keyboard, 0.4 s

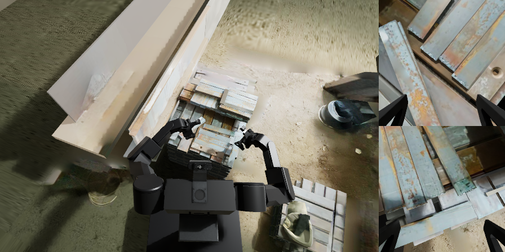R 343 1195 595, -47 77 43, 68 0 74, 95. L 25 1198 653, 44 87 21, 30 8 -95, 80. Camera 1288, 1 86 50, 100 -1 0

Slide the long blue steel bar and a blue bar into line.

R> a3 f30 w13 k3 q8 l4 L> a34 f1 s7 k3 q9 l2
